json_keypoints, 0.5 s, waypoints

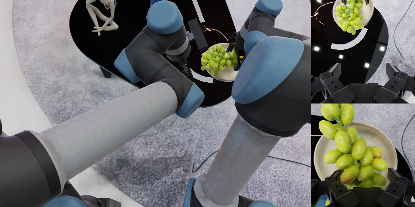R 611 -291 76, 0 9 -100, -97 -23 -2, 84. L 483 -64 224, 22 -29 -93, -94 -32 -13, 85. Camera 21 37 882, 43 -1 -90, 2 -100 2
{"right": {"points": [611.8, -300.8, 195.9, 661.8, -278.6, 77.2, 560.9, -302.5, 75.5]}, "left": {"points": [456.4, -29.9, 335.9, 434.2, -81.0, 217.4, 532.5, -47.8, 230.8]}}

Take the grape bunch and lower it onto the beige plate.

{"right": {"points": [612.7, -304.7, 236.2, 663.7, -282.4, 117.6, 561.6, -306.7, 115.6]}, "left": {"points": [456.4, -30.0, 336.0, 434.1, -81.2, 217.5, 532.7, -47.8, 231.0]}}
